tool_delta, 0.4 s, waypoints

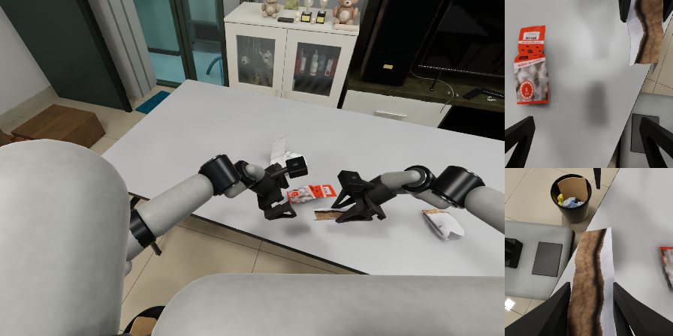R 213 533 338, -67 74 -8, -10 1 99, 34. L 93 532 380, 66 75 8, 10 1 -99, 89. Base. Camera 667, 0 73 68, 100 0 0

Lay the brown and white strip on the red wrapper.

R500500500500500500489 L500500500 B518492512
